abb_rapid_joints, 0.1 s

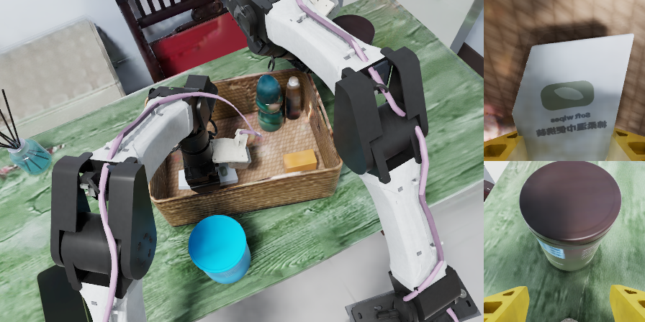R joints 13 131 123 -69 48 73, 499 -244 170, 31 -69 -66, -91 -40 0, 54. L joints -27 125 96 -61 -1 68, 369 49 34, 0 3 -100, -100 9 0, 48. Camera -6 -1 710, 49 -4 -87, -28 -95 -11
T_ROB_R: MoveAbsJ [12.5,130.9,122.9,-69.4,47.6,73.1], vmax, fine, tool0;
T_ROB_R: g_MoveTo 54.4;
T_ROB_L: MoveAbsJ [-26.8,125.0,95.6,-61.3,-1.5,68.5], vmax, fine, tool0;
T_ROB_L: g_MoveTo 47.9;

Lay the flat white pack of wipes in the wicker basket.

T_ROB_R: MoveAbsJ [12.4,131.3,123.7,-70.4,48.5,73.3], vmax, fine, tool0;
T_ROB_R: g_MoveTo 55.6;
T_ROB_L: MoveAbsJ [-27.0,123.1,92.5,-58.9,-0.3,69.7], vmax, fine, tool0;
T_ROB_L: g_MoveTo 37.2;
